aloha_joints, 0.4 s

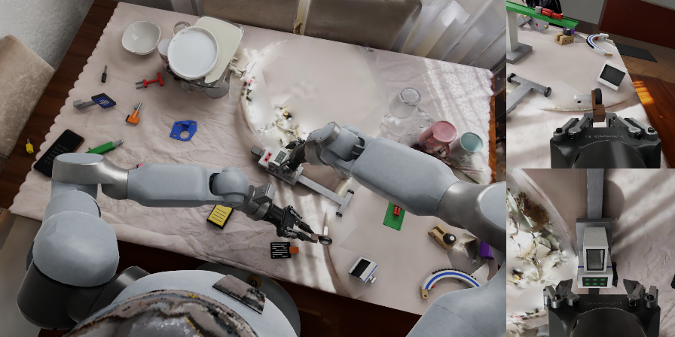R joints 27 75 -97 86 -103 23 18, 468 87 88, 3 48 -88, -100 7 0, 81. L joints 44 -46 38 -102 -42 18 23, 306 -97 50, 6 -86 -50, -95 -21 25, 20. Camera 100 -12 1011, 31 16 -94, 46 -89 0
[0.767, -0.800, 0.659, -1.776, -0.731, 0.317, 0.407, 0.20, 0.469, 1.310, -1.697, 1.497, -1.792, 0.394, 0.311, 0.80]

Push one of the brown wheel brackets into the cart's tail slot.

[0.767, -0.800, 0.659, -1.776, -0.731, 0.317, 0.407, 0.00, 0.433, 1.320, -1.678, 1.475, -1.816, 0.402, 0.306, 0.80]
